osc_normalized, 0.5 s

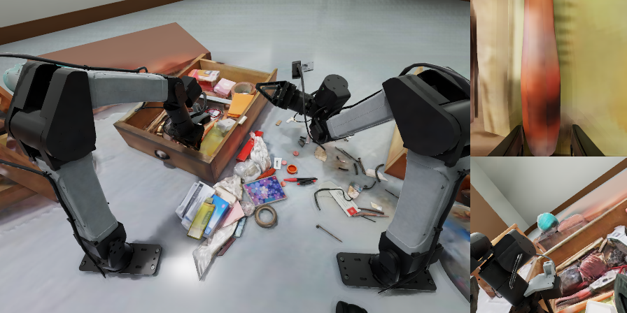R 428 -44 228, 37 91 17, 77 -20 -60, 98. L 352 191 55, 8 -5 -100, -41 -91 1, 34. Camera -82 -2 555, 61 7 -79, 5 -100 -5

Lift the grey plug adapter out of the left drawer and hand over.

[0.000, 0.000, 0.000, 0.000, 0.000, 0.000, -1.00, 0.187, -0.238, 0.441, -0.132, -0.187, -0.471, 0.30]
